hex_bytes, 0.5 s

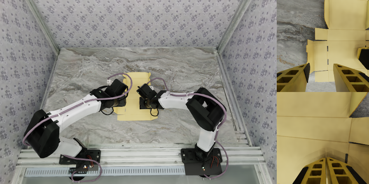R 38 927 481, -22 89 41, 98 19 12, 0. L -108 834 454, 11 86 49, 99 -12 0, 37. Camera 942, 0 86 52, 100 0 0

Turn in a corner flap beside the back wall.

800800800800800800FFFA9869B9B462B46F75F7D5
